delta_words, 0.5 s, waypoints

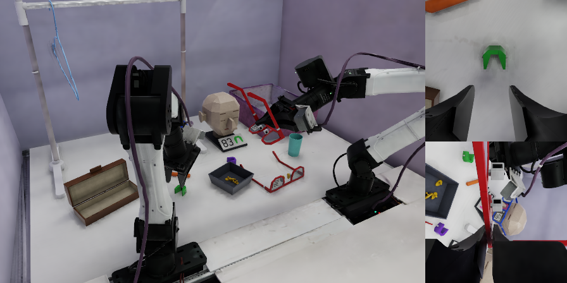R 140 383 779, -85 46 -25, -48 -87 4, 4. L -100 547 747, 13 94 32, 90 2 -43, 43. Camera 610, 0 49 87, 100 -1 0

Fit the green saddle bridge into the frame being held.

R right 0 tipaway 0 close 4 L right 6 up 9 away 12 tipaway 2 cw 1 tipright 3 open 1
